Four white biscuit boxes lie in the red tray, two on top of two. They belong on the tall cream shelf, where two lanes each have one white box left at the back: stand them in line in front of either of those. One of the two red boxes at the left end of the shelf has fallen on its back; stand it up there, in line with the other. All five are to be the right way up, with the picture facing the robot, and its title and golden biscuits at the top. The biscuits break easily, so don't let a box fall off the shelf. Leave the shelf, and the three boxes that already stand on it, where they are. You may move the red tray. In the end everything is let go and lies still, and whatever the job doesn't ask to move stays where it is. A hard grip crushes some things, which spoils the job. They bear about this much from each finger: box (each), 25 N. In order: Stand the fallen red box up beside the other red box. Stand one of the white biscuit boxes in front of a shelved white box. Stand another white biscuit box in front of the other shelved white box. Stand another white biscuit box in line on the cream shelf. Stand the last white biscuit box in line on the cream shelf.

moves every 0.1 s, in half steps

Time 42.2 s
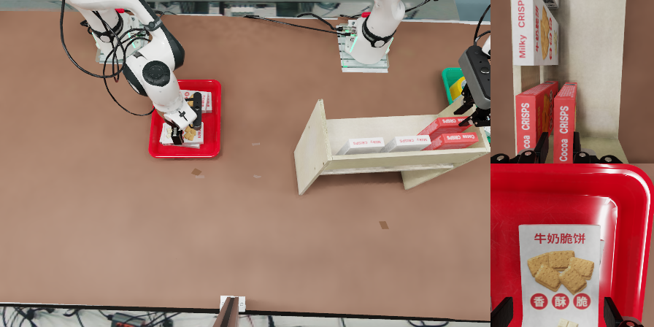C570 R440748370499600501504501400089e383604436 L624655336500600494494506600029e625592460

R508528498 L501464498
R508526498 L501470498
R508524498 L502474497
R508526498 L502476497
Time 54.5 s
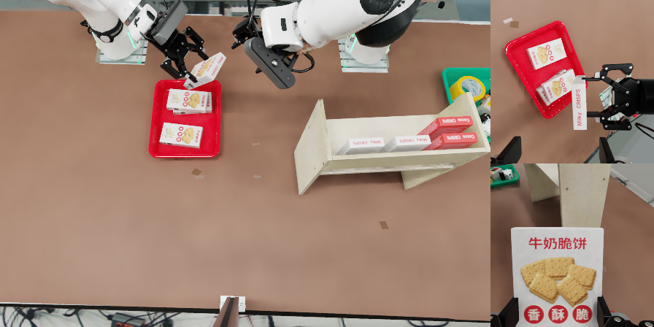C570 R469682386568565468457501410075e360592485 L495651375446579528430439537080e610596447

R523460482498506496500 L448530519507496507500
R524462480 L452532517506498509500
R522468481 L455530515505498508500
R516478482 L465520511505498508500
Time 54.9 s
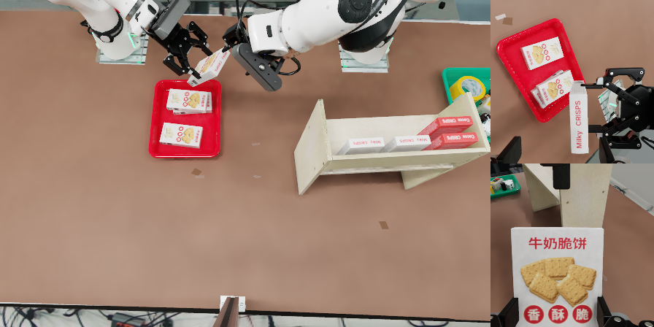C570 R472676386570563467456502410075e360592486 L489658378445579528430438536080e609597446

R512484481500504504500 L470512510505498508500
R508488479499504506500 L474506507506498506500
R507488478500504504500 L477504507506500506500
R508490479 L475504506506500506500
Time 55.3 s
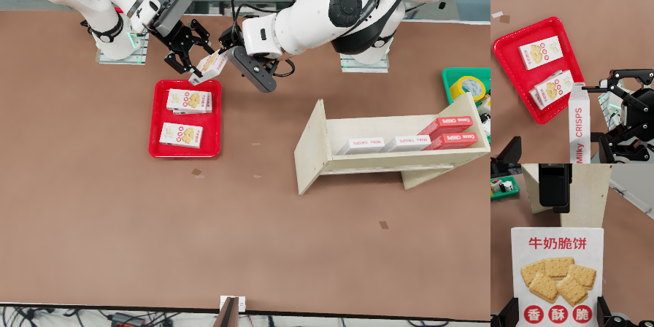C570 R474674385570563466456501410075e360592486 L487661379445579528430438536080e608597445

R507492481 L475504506505500508500
R509492482 L475506506505498508500
R511494483 L477506507503498507500
R508496484 L481500504503500507500
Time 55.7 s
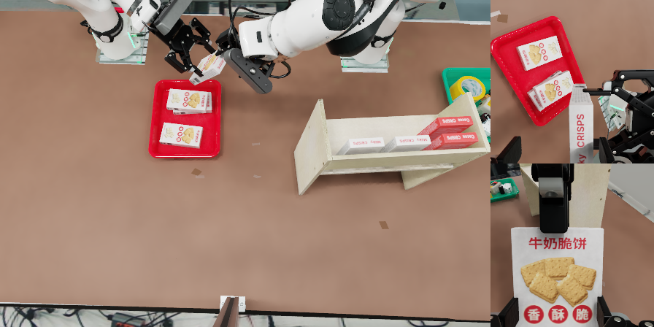C570 R475672384570563466455501411075e360592486 L485663380445579528430438536080e607598445

R507500485 L483496504506500506500
R505502484 L487490501506500506500
R504504486 L488490500506500506500
R504504486 L488488500505500508500
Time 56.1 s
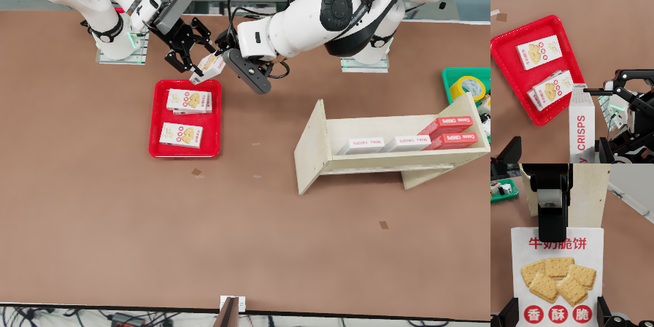C570 R475672384570563465455501411075e360592486 L484664380445578528430438536080e607598445

R504504486 L488488500505500508500
R506504487 L489490498503500507500
R506506490 L493492496
R507506493 L496494495
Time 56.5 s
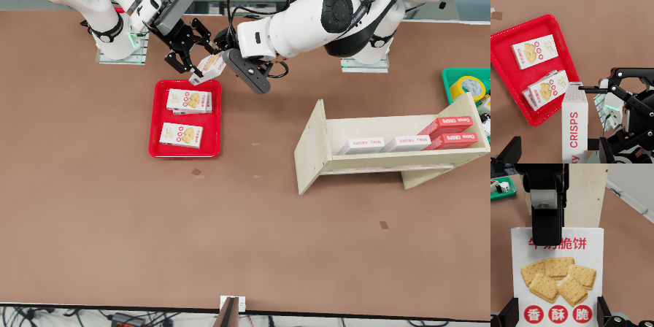C570 R475672383569564465455501411075e361592486 L483663380443577529431436534080e607598445

R505506496 L496494495
R504506498 L498496496
L498498496
L498498499
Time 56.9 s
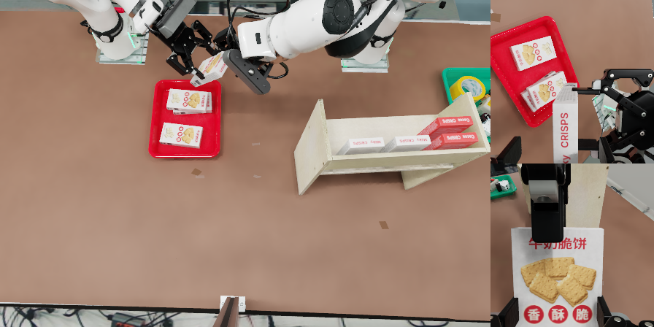C570 R475673382568565466455501411075e362592485 L483662380442576529432435534080e607598444

hold
hold
hold
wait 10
L501500503501500498460
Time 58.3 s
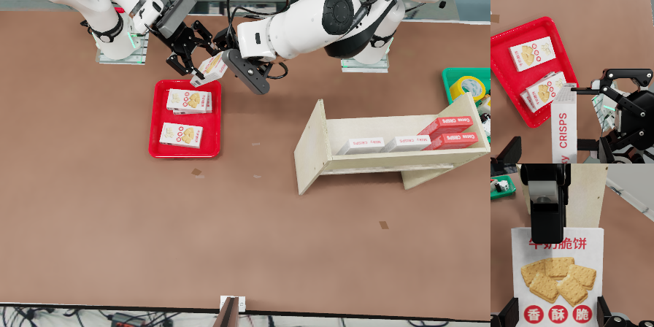C570 R475673382568565466454501411075e363592485 L483662380442576529432435534079e607598444

L501498503501500498460
L498498503501500498460
L496496502501500498460
L496496502501498498474
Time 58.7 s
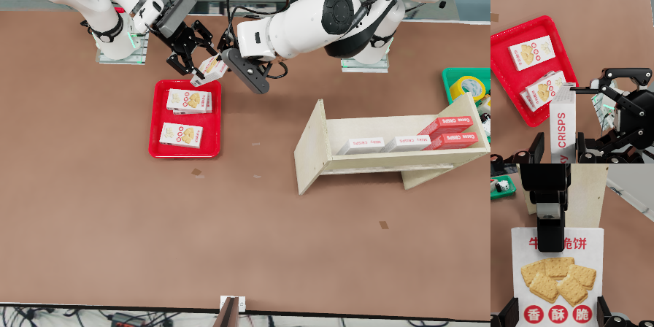C570 R476672382568565466454501411075e362592485 L483662380442576529432435535030e607598444

L497498501501498498484
hold
hold
hold
